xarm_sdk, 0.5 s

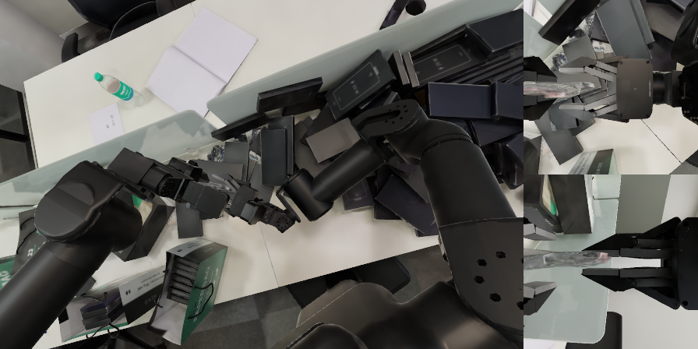R 405 55 261, 89 45 0, 45 -89 0, 48. L 413 58 324, 0 0 -100, -46 89 0, 13. Camera 230 -123 877, 18 9 -98, -61 -77 -18
right.set_servo_cartesian([404.8, 55.1, 260.5, -177.5, -89.9, 24.5])
right.set_gripper_position(383)
left.set_servo_cartesian([413.2, 57.9, 324.0, 179.9, -0.1, -152.8])
left.set_gripper_position(107)

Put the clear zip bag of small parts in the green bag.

right.set_servo_cartesian([355.3, 22.8, 262.9, -196.1, -89.9, 43.2])
right.set_gripper_position(744)
left.set_servo_cartesian([434.3, 84.2, 344.5, 179.7, -0.2, -151.9])
left.set_gripper_position(0)
